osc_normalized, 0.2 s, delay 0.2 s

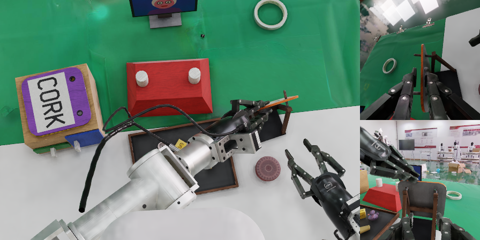R 345 -308 124, 89 38 -26, 39 -92 0, 46. L 444 -231 180, 47 -68 -56, -86 -20 -47, 14. Camera 139 1 1314, 25 -3 -97, -11 -99 0

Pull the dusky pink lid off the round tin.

[0.000, 0.000, 0.000, 0.000, 0.000, 0.000, 0.19, -0.207, 0.066, -0.072, -0.026, 0.099, 0.112, 0.14]
